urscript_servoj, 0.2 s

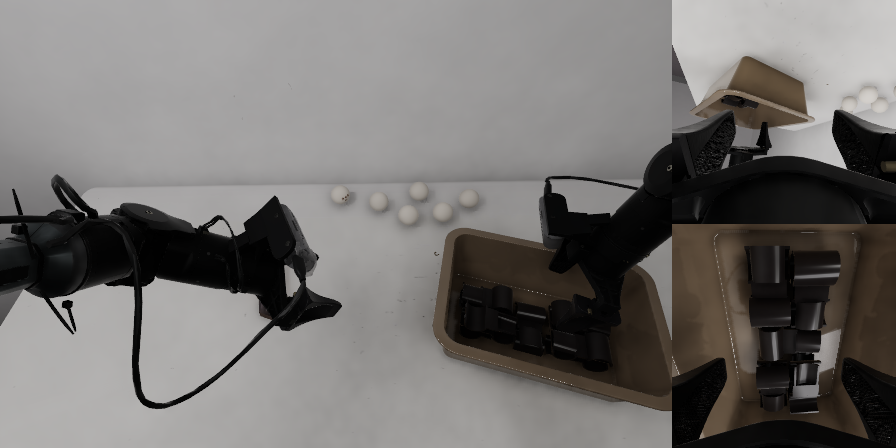R joints -7 100 -60 14 57 -87, 301 -289 104, -3 19 -98, -95 29 8, 100. L joints -14 93 -45 -75 45 106, 284 61 169, 19 -75 -64, 93 35 -12, 80. Camera 17 31 586, 66 1 -75, 0 -100 -2
servoj([-0.1140, 1.7485, -1.0456, 0.2367, 0.9893, -1.5167]) # right
rq_move(0) # right
servoj([-0.2357, 1.6164, -0.7797, -1.3045, 0.7921, 1.8555]) # left
rq_move(51) # left

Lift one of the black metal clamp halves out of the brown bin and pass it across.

servoj([-0.1143, 1.7497, -1.0471, 0.2382, 0.9923, -1.5202]) # right
servoj([-0.2419, 1.6247, -0.7905, -1.3129, 0.8144, 1.8566]) # left
rq_move(50) # left
